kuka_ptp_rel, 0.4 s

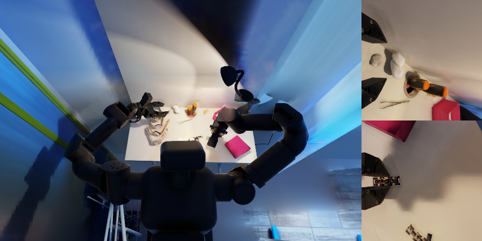R joints 52 -131 -33 -128 8 9 54, 381 -221 15, 17 -8 -98, 42 91 0, 15. L joints -45 57 -49 -107 51 34 -24, 529 104 63, 41 -72 -56, -87 -50 0, 59. Camera -144 -11 1173, 47 1 -88, 2 -100 0

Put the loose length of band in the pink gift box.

R: PTP_REL {A1 -6.64, A2 3.83, A3 1.77, A4 -5.15, A5 4.75, A6 -2.45, A7 1.81}
R: GRIP(0.0)
L: GRIP(59.1)
